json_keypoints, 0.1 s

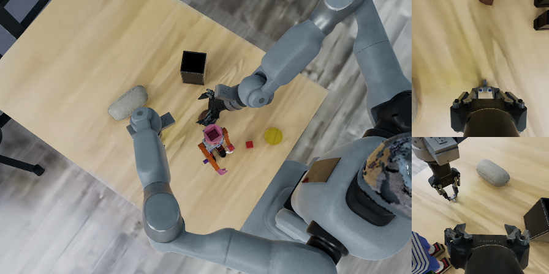R 507 -38 117, 54 30 -79, 50 -87 0, 87. L 575 141 14, 1 2 -100, -92 39 0, 30. Camera 251 250 1356, 14 -18 -97, -82 -57 -1
{"right": {"points": [443.1, -74.5, 211.1, 480.8, 8.5, 116.3, 534.1, -84.6, 116.7]}, "left": {"points": [573.4, 138.2, 133.6, 551.6, 150.3, 13.5, 598.0, 130.9, 13.7]}}

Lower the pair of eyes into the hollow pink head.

{"right": {"points": [445.2, -74.9, 211.5, 480.5, 4.7, 114.7, 535.8, -80.2, 118.1]}, "left": {"points": [572.7, 139.3, 141.0, 564.6, 145.6, 21.1, 583.0, 137.8, 21.1]}}
